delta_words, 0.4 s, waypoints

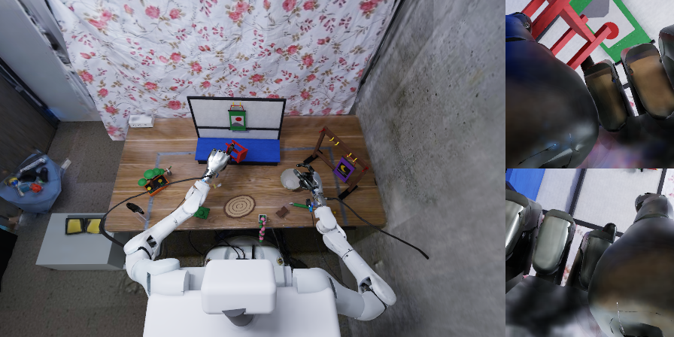R 226 1126 619, -81 -25 53, -42 -39 -82, 32, tips 1 -150 239, 2 -191 240, 9 -149 145, 31 -152 139, 49 -153 126. L -100 1170 732, 31 57 76, 12 -82 56, 57, tips -38 139 229, -39 211 227, -17 158 128, 3 162 122, 21 171 111. Camera 1379, 1 88 48, 100 -1 0

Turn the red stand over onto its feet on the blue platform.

R up 1 tipaway 0 open 2t500500500i500501500 L right 43 down 25 away 20 tipnear 13 ccw 3 tipright 26 close 16t500500500i500500500
